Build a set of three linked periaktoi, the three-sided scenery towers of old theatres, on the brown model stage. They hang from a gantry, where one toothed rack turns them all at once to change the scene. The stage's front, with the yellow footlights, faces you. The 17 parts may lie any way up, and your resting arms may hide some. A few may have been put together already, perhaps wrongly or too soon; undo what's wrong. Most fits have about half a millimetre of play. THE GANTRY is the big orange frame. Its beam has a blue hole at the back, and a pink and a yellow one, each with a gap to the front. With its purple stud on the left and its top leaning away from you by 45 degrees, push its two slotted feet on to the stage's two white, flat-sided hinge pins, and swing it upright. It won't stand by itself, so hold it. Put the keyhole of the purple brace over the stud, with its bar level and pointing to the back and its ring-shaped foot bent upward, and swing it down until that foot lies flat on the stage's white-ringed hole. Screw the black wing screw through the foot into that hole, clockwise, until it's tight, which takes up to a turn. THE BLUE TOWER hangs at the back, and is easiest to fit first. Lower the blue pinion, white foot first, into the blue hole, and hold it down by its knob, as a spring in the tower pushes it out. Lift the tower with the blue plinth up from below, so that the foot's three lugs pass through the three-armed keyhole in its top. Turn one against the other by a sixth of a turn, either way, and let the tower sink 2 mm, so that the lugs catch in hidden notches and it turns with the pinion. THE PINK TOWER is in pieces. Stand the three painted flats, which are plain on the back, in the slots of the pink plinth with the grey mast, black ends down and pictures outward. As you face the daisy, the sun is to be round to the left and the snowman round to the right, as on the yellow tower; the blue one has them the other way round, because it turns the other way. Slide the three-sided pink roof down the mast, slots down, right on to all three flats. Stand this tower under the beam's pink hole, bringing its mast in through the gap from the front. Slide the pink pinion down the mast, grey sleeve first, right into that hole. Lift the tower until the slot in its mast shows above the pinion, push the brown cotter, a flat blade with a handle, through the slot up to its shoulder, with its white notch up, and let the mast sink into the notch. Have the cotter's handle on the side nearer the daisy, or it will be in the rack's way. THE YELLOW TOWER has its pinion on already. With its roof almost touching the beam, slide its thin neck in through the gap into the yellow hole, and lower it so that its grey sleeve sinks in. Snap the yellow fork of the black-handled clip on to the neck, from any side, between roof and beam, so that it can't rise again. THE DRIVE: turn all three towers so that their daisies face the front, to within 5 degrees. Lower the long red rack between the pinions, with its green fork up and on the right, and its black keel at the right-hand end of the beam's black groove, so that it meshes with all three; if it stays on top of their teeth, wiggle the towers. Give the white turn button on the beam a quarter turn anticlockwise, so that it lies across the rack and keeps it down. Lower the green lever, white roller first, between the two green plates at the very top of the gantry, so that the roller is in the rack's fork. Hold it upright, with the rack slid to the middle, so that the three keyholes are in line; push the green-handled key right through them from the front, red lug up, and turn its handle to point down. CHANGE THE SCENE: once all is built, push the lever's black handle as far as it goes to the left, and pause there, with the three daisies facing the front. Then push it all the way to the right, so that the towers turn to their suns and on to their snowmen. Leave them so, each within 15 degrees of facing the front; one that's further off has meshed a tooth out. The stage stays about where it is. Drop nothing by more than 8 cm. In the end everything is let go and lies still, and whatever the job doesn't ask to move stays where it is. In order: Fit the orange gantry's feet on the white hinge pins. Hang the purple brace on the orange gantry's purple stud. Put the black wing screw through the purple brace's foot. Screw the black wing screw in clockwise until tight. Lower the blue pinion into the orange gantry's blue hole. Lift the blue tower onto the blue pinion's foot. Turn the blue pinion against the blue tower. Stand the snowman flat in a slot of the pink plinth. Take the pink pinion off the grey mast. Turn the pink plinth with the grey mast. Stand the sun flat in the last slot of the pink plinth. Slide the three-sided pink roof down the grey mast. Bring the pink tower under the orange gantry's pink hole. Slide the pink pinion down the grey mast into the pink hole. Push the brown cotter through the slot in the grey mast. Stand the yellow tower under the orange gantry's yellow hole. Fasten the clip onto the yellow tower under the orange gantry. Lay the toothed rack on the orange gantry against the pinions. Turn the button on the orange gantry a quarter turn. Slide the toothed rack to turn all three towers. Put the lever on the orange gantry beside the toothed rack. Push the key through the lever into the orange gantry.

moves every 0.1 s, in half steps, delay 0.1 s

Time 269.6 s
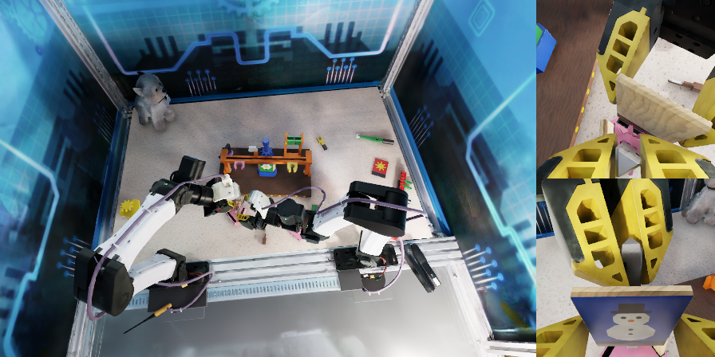C563 R471717333409519536536499593051 L467715336566573516518505402011

R579580471489500465490 L498500502500500500490
R564592475489500463490
R560598477487500461490
R558602477487500459490
R560600475487500459490
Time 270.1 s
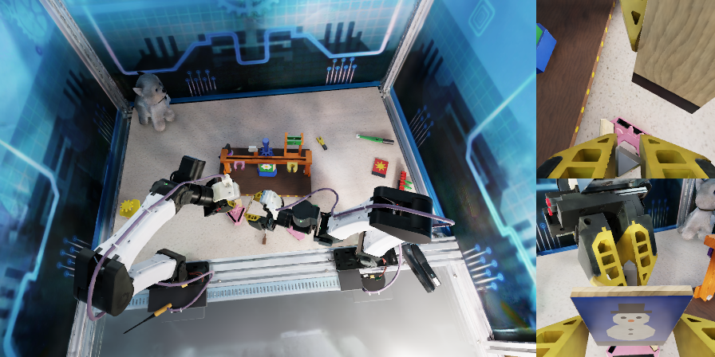C563 R478710330407513536536500593051 L467715336566573516518505402011

R552600478489500461490
R548606482489502459490
R545610486488502457490
R547604486489502459490
R547600488489502461490
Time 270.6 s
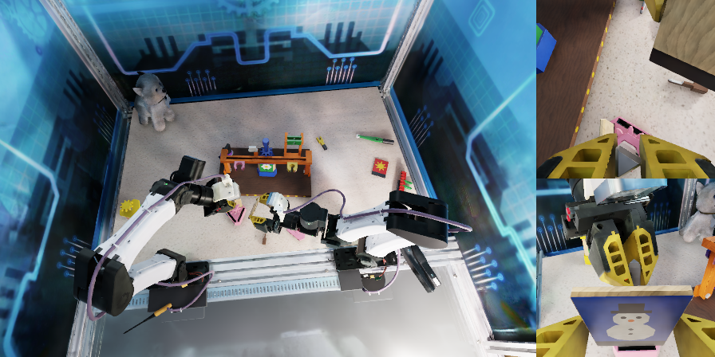C563 R482707327407510534535500594051 L467715336566573516518505402011

R545606488489502459490
R543610490490502457490
R537612491488502457490
R533616491488502457490
R531618493488502457490
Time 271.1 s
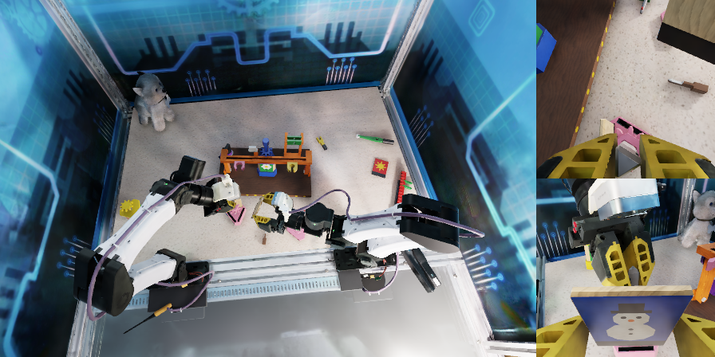C563 R485705326406508534535501594051 L467715336566573516518505402011

R531618493488502457490
R529616492490502457490
R529616492490502457490
R527606494489502459490
R520586498491504465490
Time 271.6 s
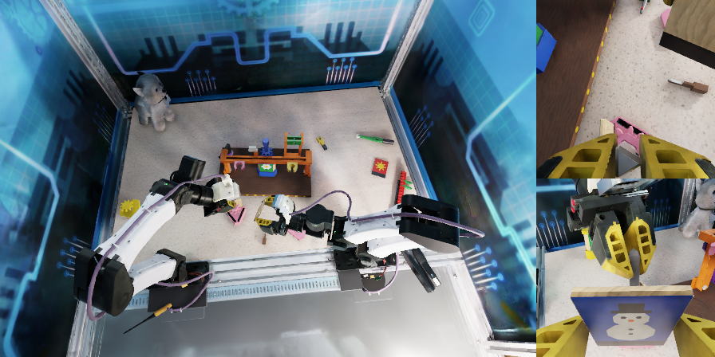C563 R486710325407514534534500594051 L467715336566573516518505402011

R514566501494504473490
R510548501496502480490
R508536501497502486490
R506520501499502492490
R502508502
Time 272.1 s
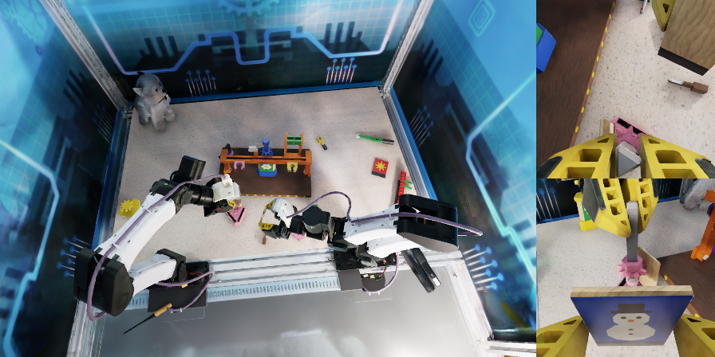C563 R489719325410526534535499594051 L467715336566573516518505402011

hold
hold
R498496500
R498496500
R498496500
R498494500
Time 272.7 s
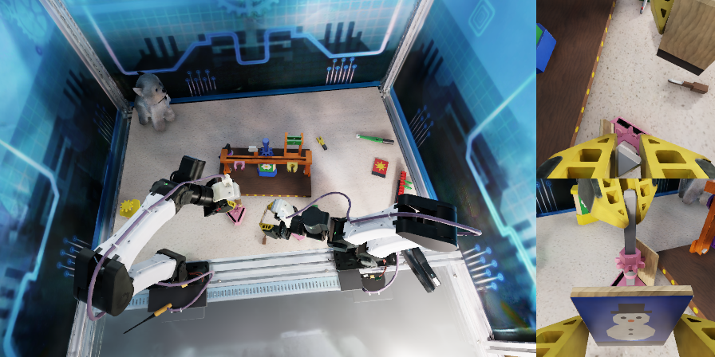C563 R489720325411528535536498593051 L467715336566573516518505402011

R498492500
R498494500
R498494500
R498494500 L502500500500500500525
R498492500 L502500500500500500525
R498494500 L502498498498500498519
R498494500 L511490493495502490500
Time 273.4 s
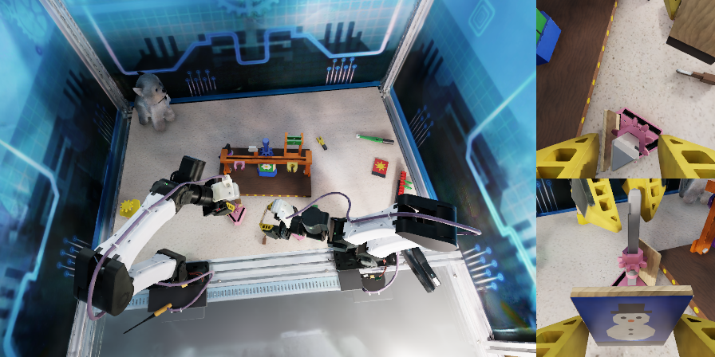C563 R489720325411528535536498593051 L465716338562576519520508402035

R500494502 L515486491495504488500
R500496502 L515486491495504488500
L502478476491508489500
L485472463487510493500
L473462468488504495500
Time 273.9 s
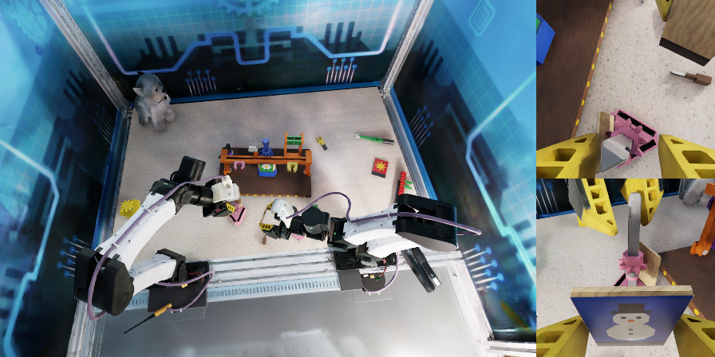C563 R489720325410527535536499593051 L465717336563576515518504402035

L469448481494498496500
L475432492494488499500
L478426498489482507500
L489422509491474513500
L491424517490466521500
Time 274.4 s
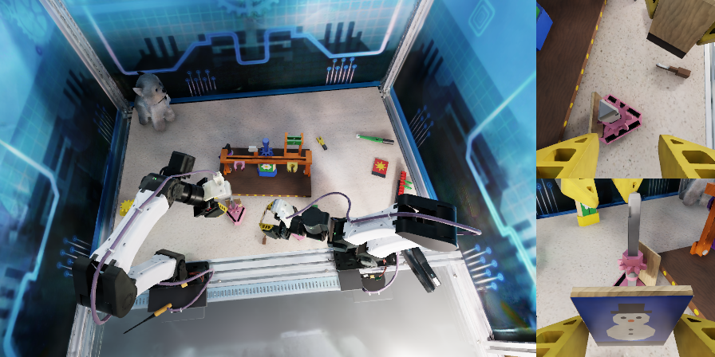C563 R489720325410527535536499593051 L461709334562578513522498403035

L491458513486460527500
L491486507483458531500
L486514503481452535500
L484518505485448535500
L481518512493446534522
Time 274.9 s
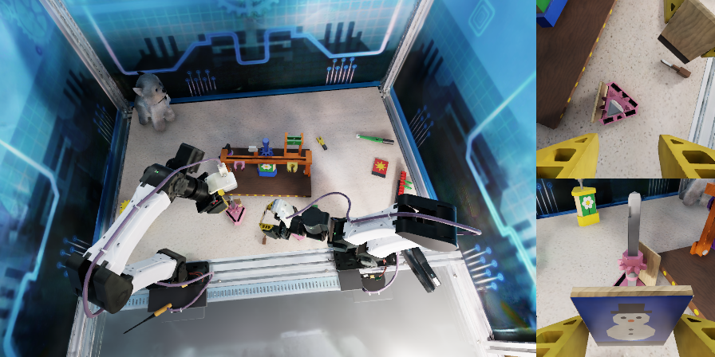C563 R489720325410527535536499593051 L461705334546588514540493409035

L483516517499444532522
L482518521503442530512
L482522521508440529500
L480524522514438527500
L480528522518438526500
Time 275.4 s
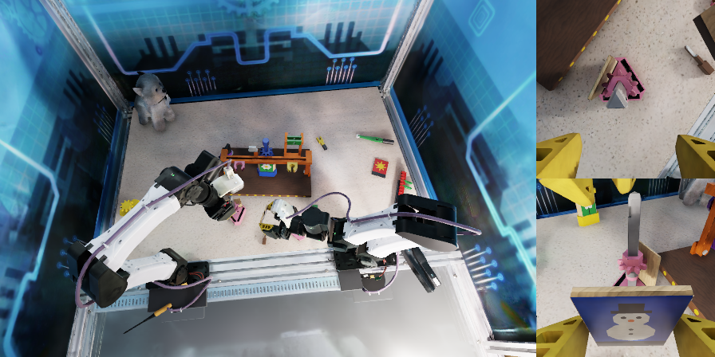C563 R489720325410527535536499593051 L460710332525595519563499422057

L484526529524438522500
L487522533531438517500
L491516535537438511500
L493510536542440508500
L497504536548442504500
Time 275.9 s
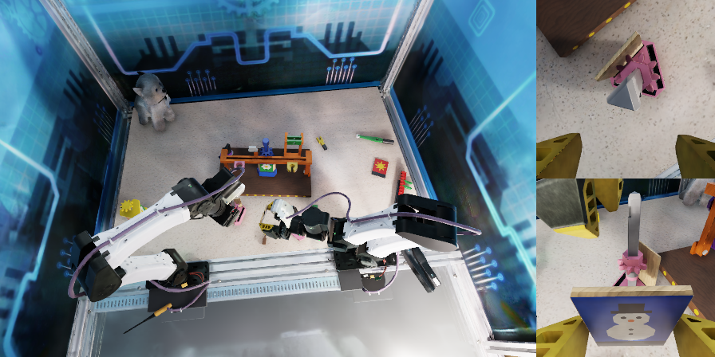C563 R489720325410527535536499593051 L458717331504595530581514444057

L499500536550444500500
L501494534555448495500
L501488534557448491500
L505482533559452485500
L507476533560454479500
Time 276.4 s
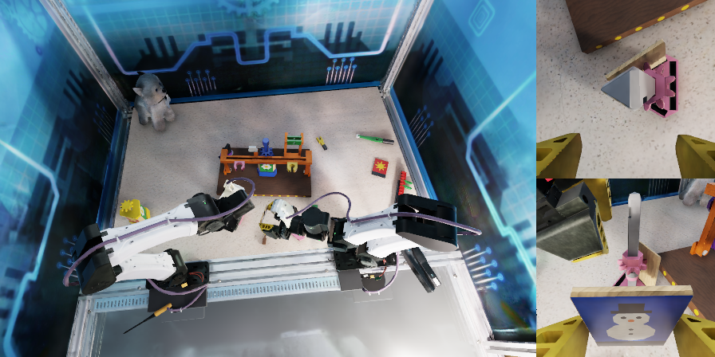C563 R489719325410527535536499593050 L458720331492587549592526469057

L509474531561458473500
L514470529561462469500
L518466526561466465500
L520462524562468459500
L525466518560472455500
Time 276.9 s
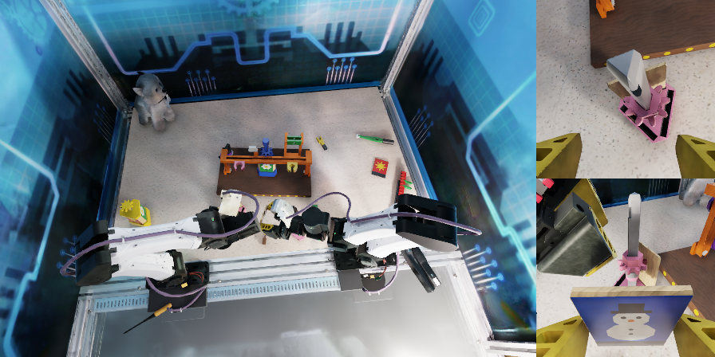C563 R489719325410527535536499593050 L460720331492573568598519491057

L527468514558476453500
L523482508547484462500
L517490508539488471500
L511496507532492481500
L505496510527494486500
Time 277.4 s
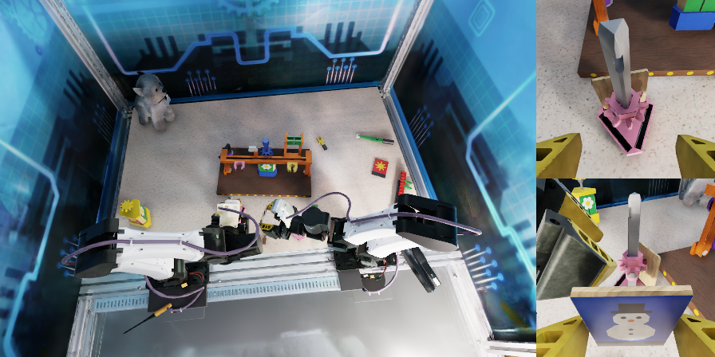C563 R489719325410527535536499593050 L464722329499559581600504499057

L503494512523494490500
L501492514521494492500
L501490512519494494500
L499492512518494496500
L497494510518496496500
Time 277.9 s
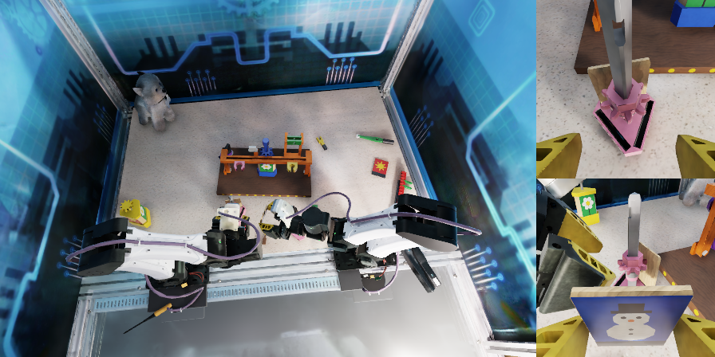C563 R489719325410527535536499593050 L464726329499557582600503500057

L497492510518496496500
L499486512518496496500
L503480512519496494500
L503478514518496496500
L501478512518496496500
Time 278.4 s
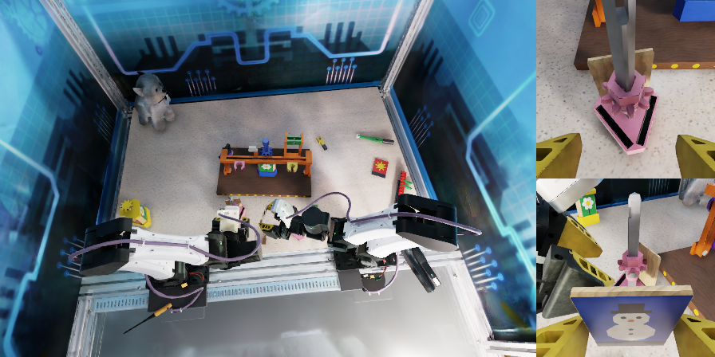C563 R489719325410527535536499593050 L463728329499557582600503500057

L501478512518496496500
L499480512516496495500
L499484510512496497500
L497488506508498499500
L500494504
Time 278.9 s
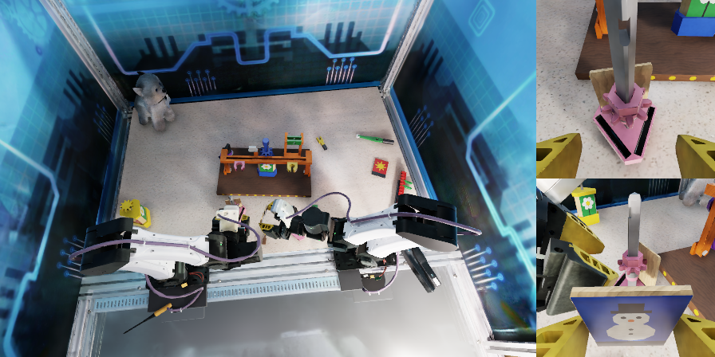C563 R489719325410527535536499593050 L463726330499551586600501501057

hold
hold
hold
hold
L515506511498506498500
L530508523499510494500
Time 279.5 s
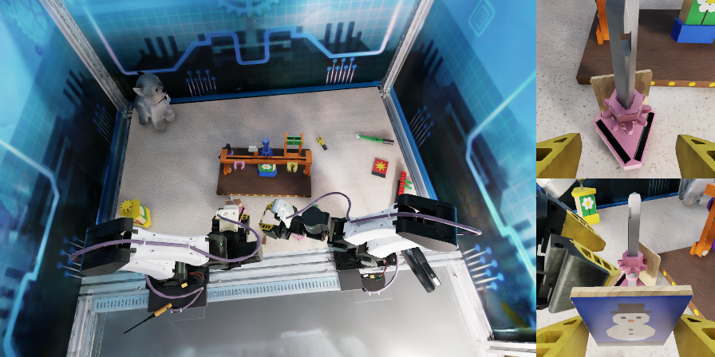C563 R489719325410527535536499593050 L464725330499549587600500501057

L530506523497510494500
L522506528497508494500
L516510527494506496500
L510510523494504496500
L509508517494504496500
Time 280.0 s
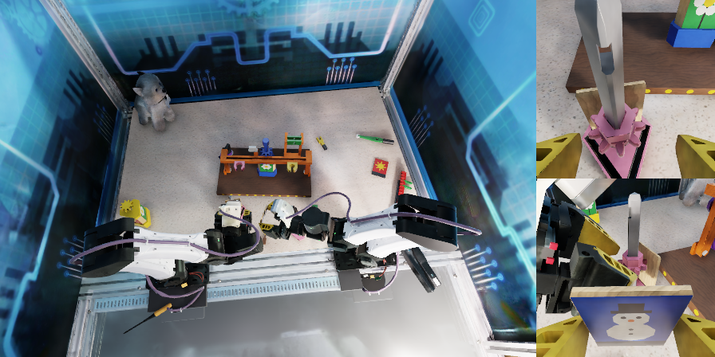C563 R489719325410527535536499593050 L465727335500548588600500500057

L507510513494504497500
L499514512494502499500
L499512514494500499500
L501510510494502497500
L503512510494502497500
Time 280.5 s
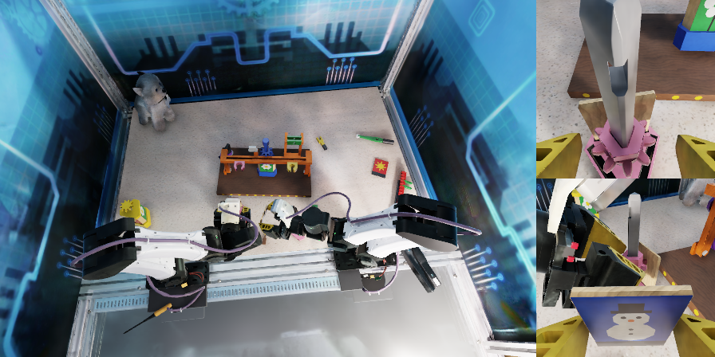C563 R489719325410527535536499593050 L464728338499548588600500501057

L501516510492502499500
L503514510492502499500
L505512506492502499500
L508510503494504497500
L508510501494504497500
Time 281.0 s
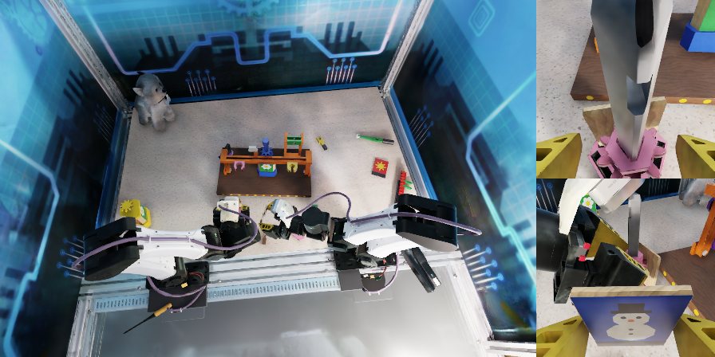C563 R489719325410527535536499593050 L462729339498548588600501502057

L508508501494504497500
L508508501494504497500
L506506501494502497500
L504504500
hold
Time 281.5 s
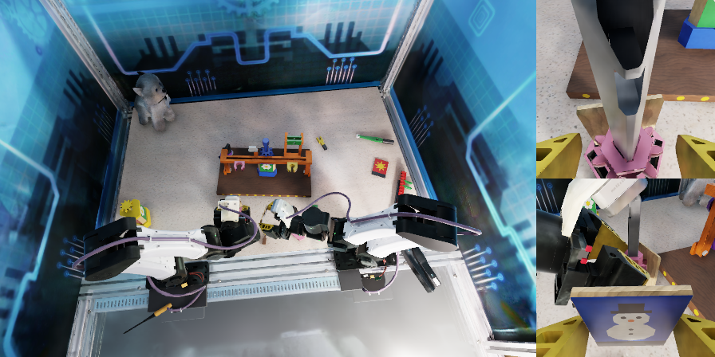C563 R489719325410527535536499593050 L463730339499550587600500501057

hold
hold
hold
hold
L502498502500500500495
L502498502500500500495
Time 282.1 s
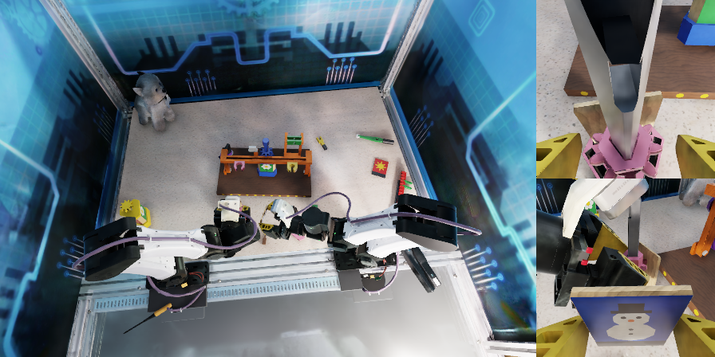C563 R489719325410527535536499593050 L463730339500551586600500501056

L502498500500500500495
L502498500500500500495
L502498500500500500495
L502498500500500500495
L502496500500500500495
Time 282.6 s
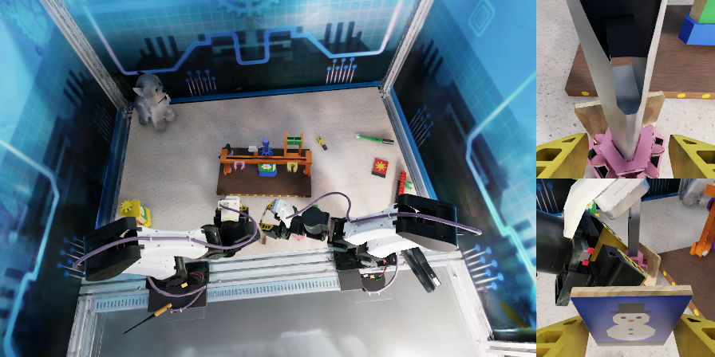C563 R489719325410527535536499593050 L463730339499551586600500501047

L502496500500500498495
L502496500500500498495
L502498500500500498495
L502498500500500498495
L502498500500500500495
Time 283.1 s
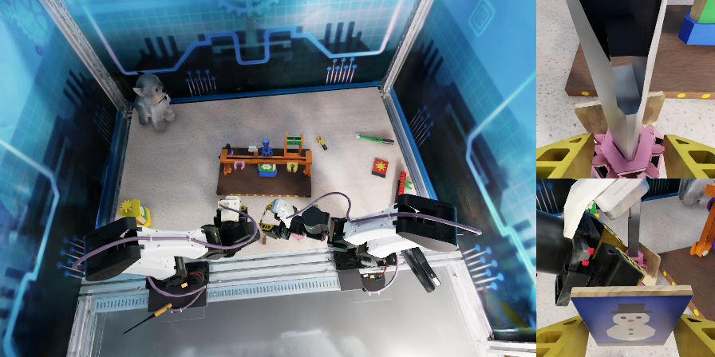C563 R489719325410527535536499593051 L463730339499551586600500501041

L502496500500500498495
L502496500500500498508
hold
hold
hold
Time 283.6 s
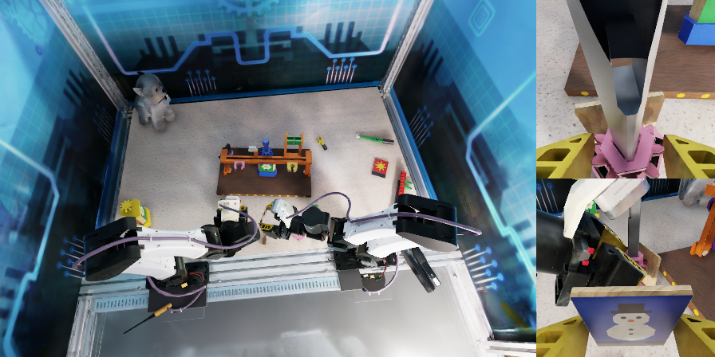C563 R489719325410527535536499593051 L463730339499551586600500501040

L498496500500500500500
L496496500500500502500
L496494500
L496492500
L498490500
L498488500
L498488500
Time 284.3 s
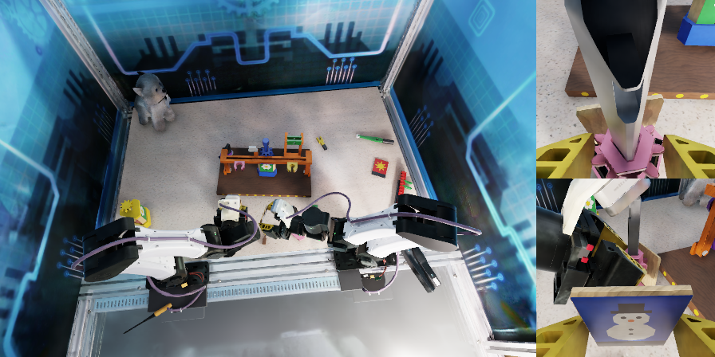C563 R489719325410527535536499593051 L463729339499551586600501500040

L498488500
L500490500
L500490498502500498500
L500492498
L498494498
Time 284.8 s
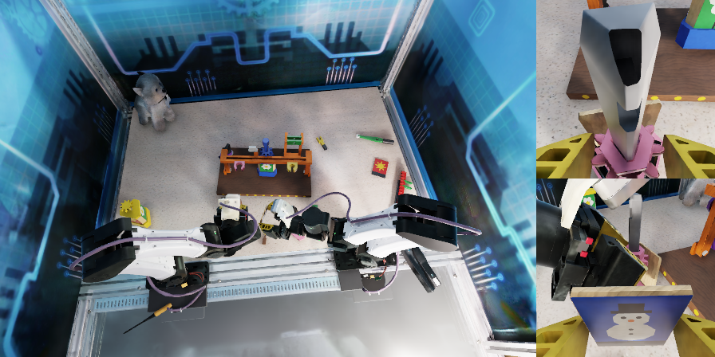C563 R489719325410527535536499593051 L464728339499551586600501500040

L498496500
L498496500
hold
hold
hold
hold
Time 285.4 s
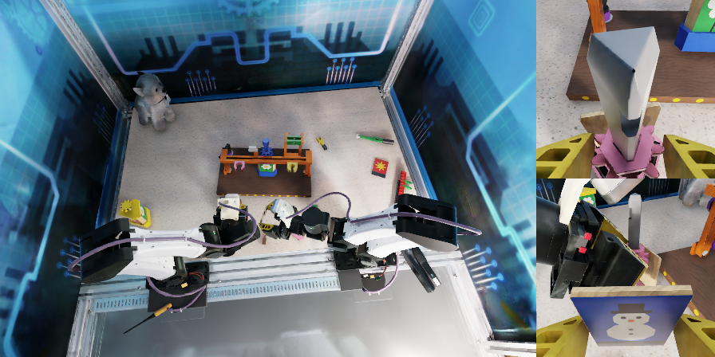C563 R489719325410527535536499593051 L464727339500551586600500500040

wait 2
L494496499500500502500
L492490499500500504500
L492486499
L496484498
L498482500
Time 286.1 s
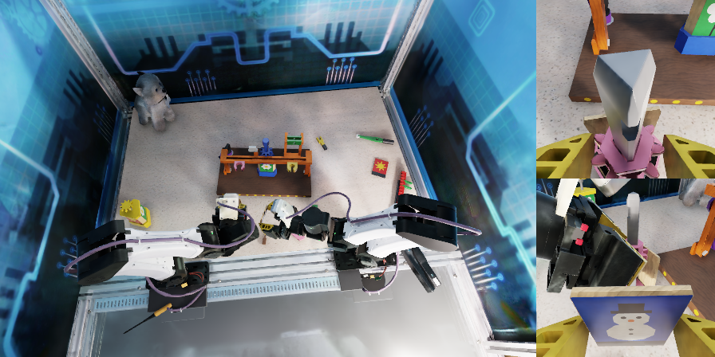C563 R489719325410527535536499593051 L463726339500551586600499500040

L498482500
L498482500502500504500
L498482498
L498482500
L496480500
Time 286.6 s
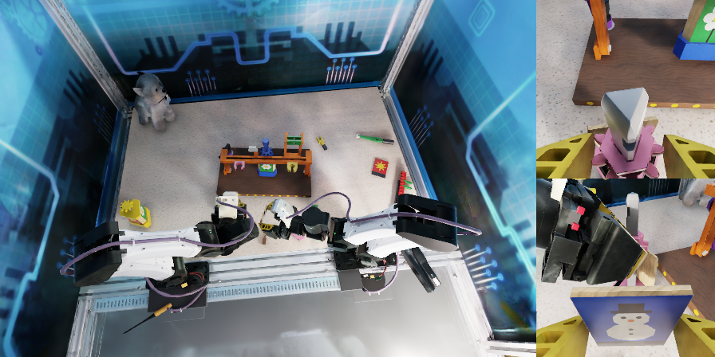C563 R489719325410527535536499593051 L463723339500551586600499500040

L498478500
L498478500
L498478500504498504500
L496480500504500504500
L496478500504500504500
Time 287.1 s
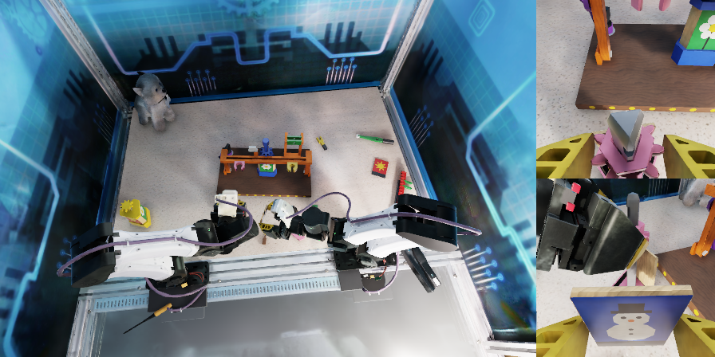C563 R489719325410527535536499593051 L463720339500551586600500500040

L496476500
L500474500
L502476500504498502500
L502476500
L502476500
